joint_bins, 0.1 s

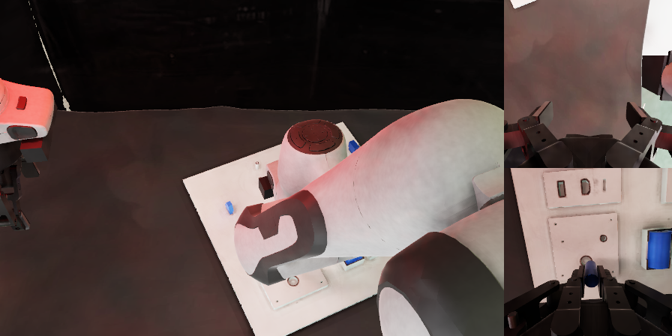R joints 10 -13 9 -168 4 155 -48, 315 -148 94, 0 -1 -100, 31 -95 1, 15. L joints 1 -40 1 -155 -1 113 44, 324 256 289, -3 -3 -100, -100 -5 3, 85. Camera -128 -50 961, 59 -2 -81, -4 -100 0

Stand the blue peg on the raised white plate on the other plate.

127 134 129 128 127 134 129 0 128 128 128 128 128 128 128 255
